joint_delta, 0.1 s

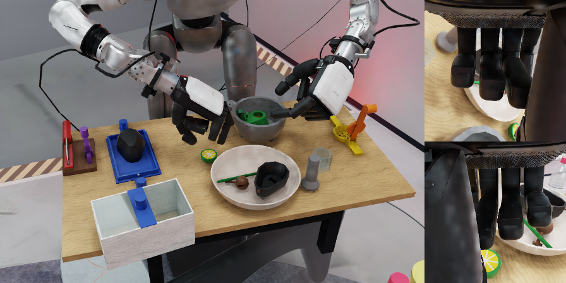R joints -19 -75 10 -35 -62 -19 6, 144 -61 224, -4 -3 -100, 28 96 -4, 48, tips 6 82 206, -10 181 199, -14 78 131, -32 79 122, -51 87 115. L joints -19 91 -15 -8 -37 -27 -15, 166 100 312, -54 -82 -21, -84 49 25, 52, tips -54 -83 192, -71 -186 184, -50 -79 119, -66 -78 108, -83 -83 96. Camera 949 -281 874, -76 22 -62, 28 96 0

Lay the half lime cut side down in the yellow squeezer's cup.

R402490540525518450541510t500500500i500499500m500500500 L401487471502438588395509t500499500i500501500
